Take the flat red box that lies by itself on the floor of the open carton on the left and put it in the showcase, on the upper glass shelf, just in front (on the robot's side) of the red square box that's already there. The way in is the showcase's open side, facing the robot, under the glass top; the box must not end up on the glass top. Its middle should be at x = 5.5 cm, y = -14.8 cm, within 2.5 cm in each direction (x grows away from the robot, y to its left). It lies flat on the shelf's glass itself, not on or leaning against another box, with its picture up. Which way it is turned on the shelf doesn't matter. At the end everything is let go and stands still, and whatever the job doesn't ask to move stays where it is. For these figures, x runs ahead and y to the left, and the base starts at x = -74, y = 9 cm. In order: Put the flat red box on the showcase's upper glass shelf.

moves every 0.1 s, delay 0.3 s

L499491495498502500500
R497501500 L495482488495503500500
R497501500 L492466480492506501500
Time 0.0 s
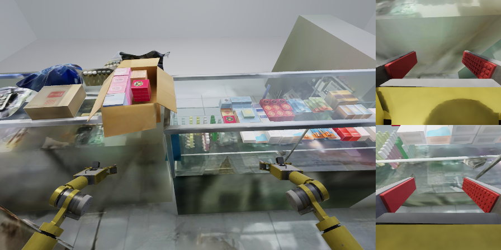C545 R598700385498567574600503500085e607644243 L389701381498567574600501502084e384643240 E500545

R498501500 L490452474489509502500
L490444474488511502500
L490444473488511501500
L488442477489511502500
L502442467485512497500e625471599
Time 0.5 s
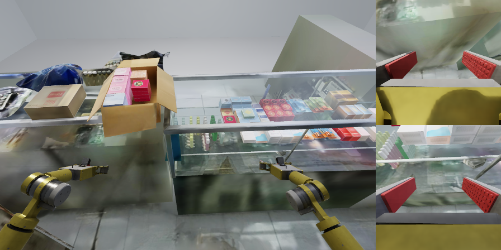C545 R598700385498567574600503500084e607644243 L386683368505581559599502488084e380639250 E500545

L504436470486517497500e541458593
L496433490491516498500e475460571
L479438497493517504500
L478440502495519505500
L477441506495520504500
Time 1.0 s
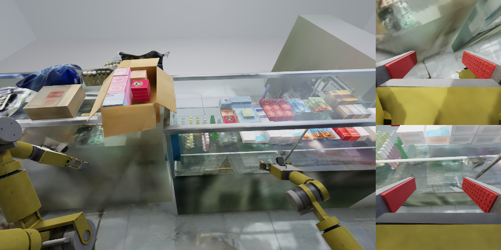C545 R598700384498567574600503500084e607644243 L381655357513591539593502464084e403629283 E500545

L476441509495521504500
L476441509495522505500
L477442508496521505500
L479449506496518504500
L482455506496516503500
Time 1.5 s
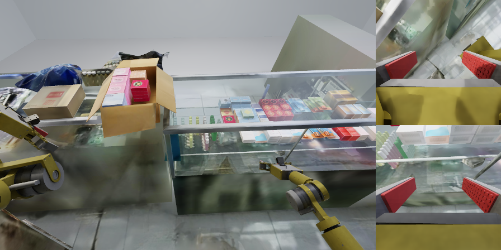C545 R598700385498567574600503500084e607644243 L370624358517596520572502430084e380602307 E500545

L488469504498511502500e474463502
L493481502499506501500e479479497
L495492499499503501500
L498498499
hold
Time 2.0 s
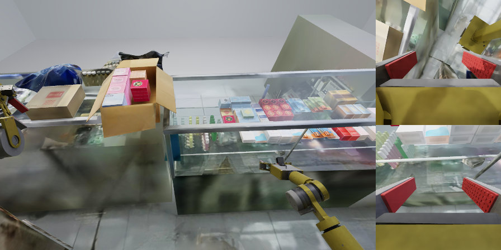C545 R598700385498567574600503500084e607644243 L361601361515598508548500412084e366576314 E500545

hold
B502495498
B503491495
B505486492
B507484491
B507483490
B508483490
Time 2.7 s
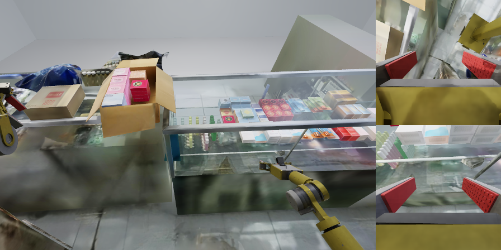C545 R598700385498567574600503500084e607644243 L361600361515599508547500412084e364573314 E500545

B507483490
B507483489
B507483489
B507483489
B508483489
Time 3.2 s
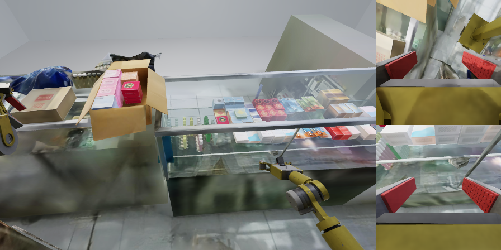C545 R604700379498567574600503500084e613644237 L366600356515599508546500411084e370573309 E500545

B508483489
B508483489
B507482489
B507482489
B507483489
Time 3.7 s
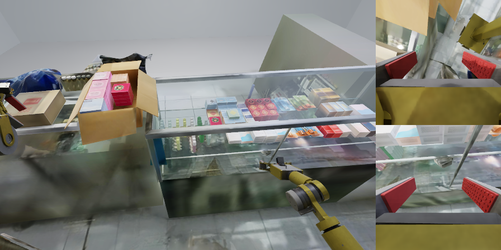C545 R604698380498567574600503500084e613642238 L366598357515599508546500411084e370571310 E500545

B507483489
B508483489
B508483489
B508483490
B507483489
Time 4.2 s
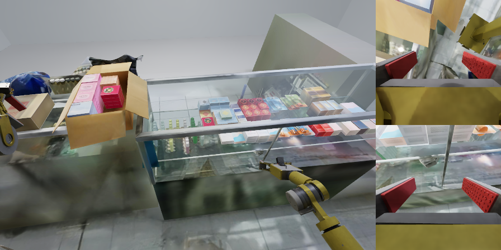C545 R602702380499567574600503500084e610646238 L364602358515599507546500411084e368575311 E500545

B507483489
B507483489
B507483489
B508483489
B508483489
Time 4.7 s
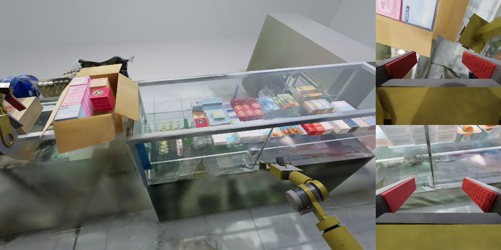C545 R604702376499567574600503499084e610646235 L366602357515599507545500411084e369575309 E500545

B508483489
B507483489
B507483489
B507483489
B508483490
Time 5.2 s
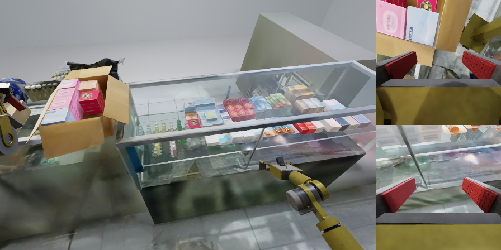C546 R600702374499567574600503499084e607646233 L362602355515599507545500411084e365575307 E500545

B508483490
B508483489
B507483489
B507483489
B507483489
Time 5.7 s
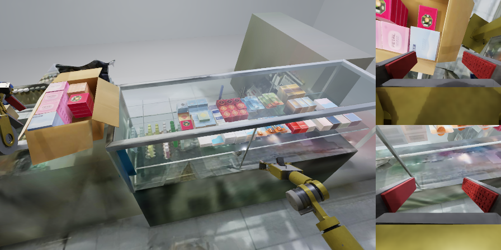C545 R603700381498567574600503500084e611644239 L365600358515599508547500411084e369574310 E500545

B507483489
B508483489
B508483489
B508483489
B507483489
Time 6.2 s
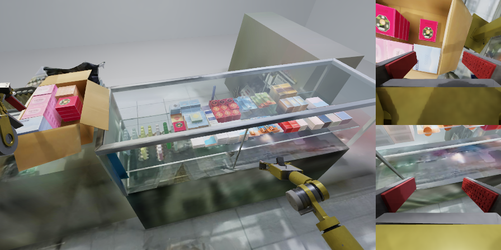C546 R601702377499567574600503499084e609646235 L364602356515599507546500411084e367575309 E500545

B507483490
B507483490
B508483489
B508483489
B508483489
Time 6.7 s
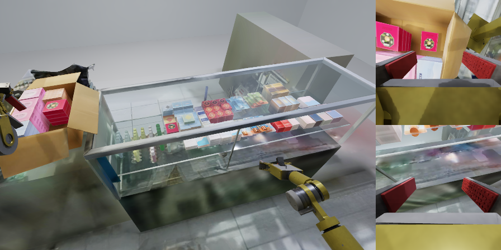C545 R600705379498567574600503500084e609648238 L363605357515599508546500411084e366578310 E500545

B507483489
B507483489
B507483489
B508483489
B508483489
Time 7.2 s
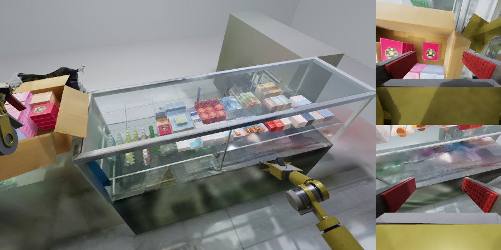C545 R604701385498567574600503500084e613645243 L366601361515599508547500412084e370574314 E500545

B506488492
B504492495
hold
hold
hold
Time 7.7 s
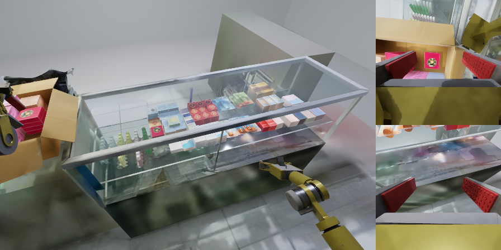C545 R603697380498567574600503500084e611640239 L365597358515599507546500411084e368570311 E500545

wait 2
L498503502501502496500
L496506503501503492500
L492511505502505485500
L489515508503508480500e465497481
L486521507503508479500e462495478
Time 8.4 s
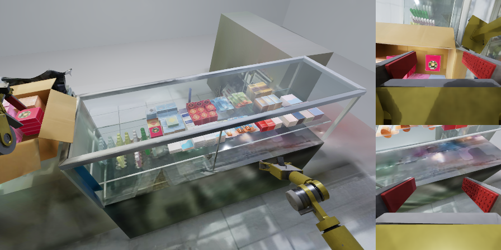C545 R605697383498567574600503500084e614641242 L367598361519598508544499410084e369570311 E500545

L484528506503508479500
L490534503501505487500
L496538499499501495500
L499528500
L500517499
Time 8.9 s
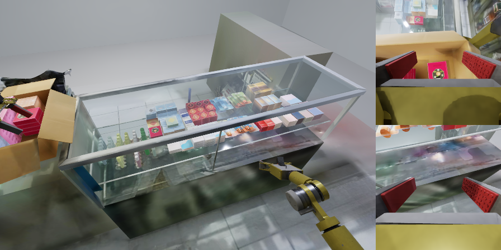C545 R605697383498567574600503500084e614641242 L361610365553584509528492404084e355568303 E500545

L500508499e495507495
L500503500e494502495
hold
hold
hold
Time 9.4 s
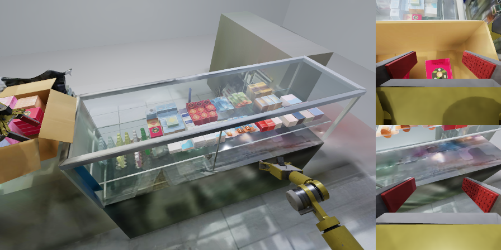C545 R605697383498567574600503500084e614641242 L361620365556583508527491404084e353572301 E500545

L499508499
L498517499500499500500
L499519499
L500519499
L500520499
L500520499
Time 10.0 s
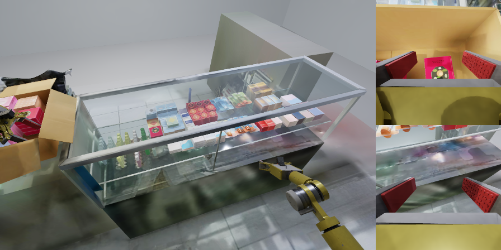C545 R605697383498567574600503500084e614641242 L360625365556583508528491404084e352575299 E500545

L500515500
L500511500
L500505500500500500495e497505496
L500502499500500500495e496503496
L499501499500500500495
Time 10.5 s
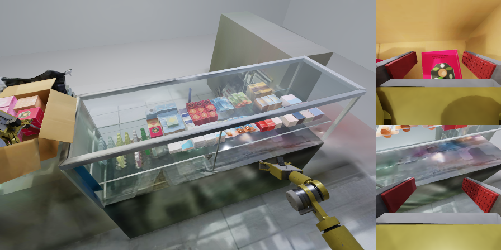C545 R605697383498567574600503500084e614641242 L360634365555583509528491404084e352580298 E500545

L500501500500500500494
L500501500500500500494
L500500500500500500494
L500500500500500500494
L500500500500500500494
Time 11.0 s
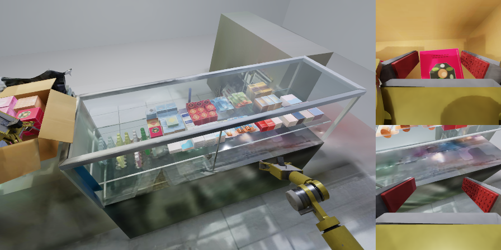C545 R605697383498567574600503500084e614641242 L360635364556583508528491404077e352581297 E500545

L501500500500500500495
L500501500500500500495
L500492500500500500507
L500482500
L500472501
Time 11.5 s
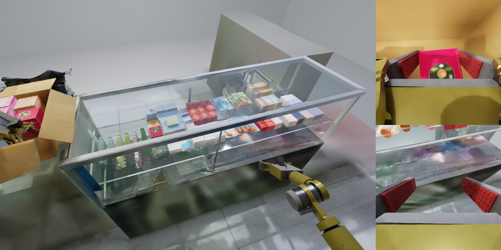C545 R605697383498567574600503500084e614641242 L360635364556583509528491404072e352580297 E500545

L500466501
L500460501
L500456501
L500459501
L500462501
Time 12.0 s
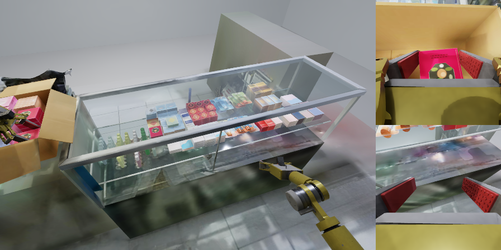C545 R605697383498567574600503500084e614641242 L360622364555583509528491404072e351574299 E500545

L500473501e494479498
L500484501e494487496
L498494499
hold
hold
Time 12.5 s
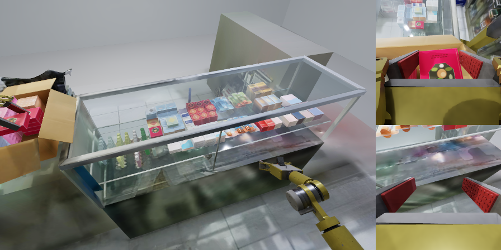C545 R605697383498567574600503500084e614641242 L361603364556583509528491404072e350561300 E500545

hold
L510500501500495502500
L520500502499491505500
L538503503498485509500
L552503505498479511500
L558505504499479511500
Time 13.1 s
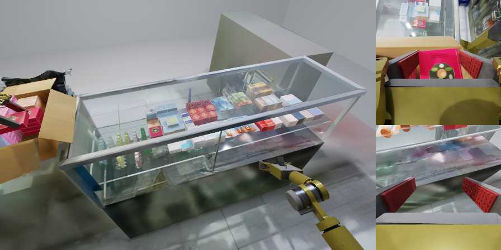C545 R605697383498567574600503500084e614641242 L363602365553584511534491407072e351565300 E500545

L560505503498478511500e538525514
L562507501498480509500e538518514
L560509498497482507500
L561512496497484504500
L561514494498486503500
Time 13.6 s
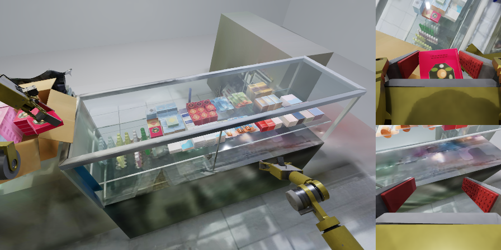C545 R605697383498567574600503500084e614641242 L394604367525594524574498433072e372585308 E500545

L560515492498486502500
L560516491498487502500e539510503
L560517488499488501500e536510500
L556518485499487501500
L554520479499488501500
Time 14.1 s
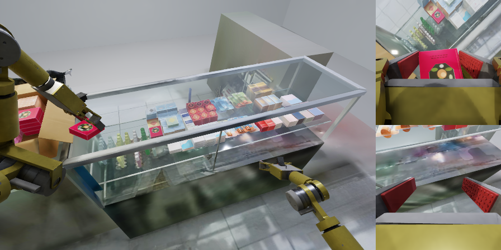C545 R605697383498567574600503500084e614641242 L426611364511596525592500460072e397593312 E500545

L553521475500489500500
L550525473502489500500e523516489
L547528471503489500500e516516489
L536539479506491500500
L530549487508492500500
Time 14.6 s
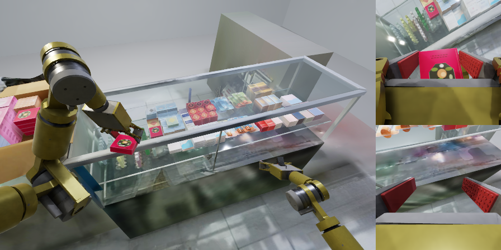C545 R605697383498567574600503500084e614641242 L453621355505596528598500482072e415600309 E500545

L518557495509493500500
L508560502511494500500
L499560510513495501500
L496559517515496501500e493552434
L490551527518497500500e481541440
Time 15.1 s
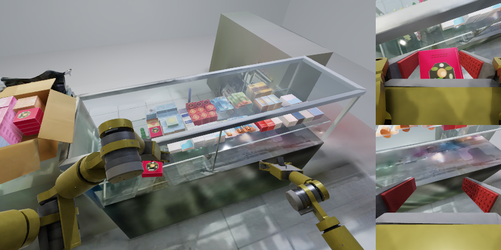C545 R605697383498567574600503500084e614641242 L470644349500590543600500500072e416615297 E500545

L483546534520500501500
L477536542520501502500
L476529546520502502500e470511472
L480522547517503502500e486509475
L484520545512502501500
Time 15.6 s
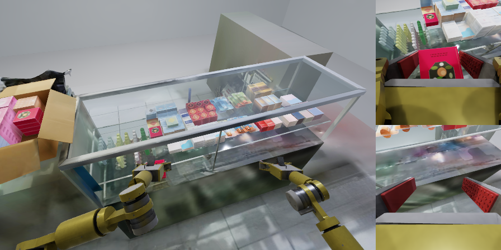C545 R605697383498567574600503500084e614641242 L466670366498570572600499504073e403633274 E500545

L490512546508501501500
L492507546506501501500e512498506
L496503533504501500500e514502497
L497503518502500500500
L499501508
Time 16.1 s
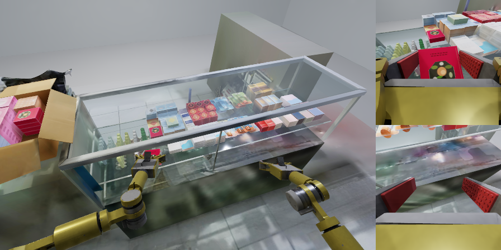C545 R605697383498567574600503500084e614641242 L458680391501549587600501499073e395635270 E500545

L499500502
hold
hold
L500505510
L500509520500500498500
